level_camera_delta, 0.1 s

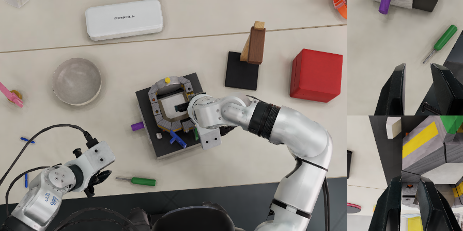R 49 844 236, -12 92 37, -95 0 -31, 16. L -153 823 87, 41 87 28, 57 0 -82, 28. Camera 938, 0 97 24, 100 0 0

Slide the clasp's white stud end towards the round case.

R498500506500500500484 L500500500500500500501
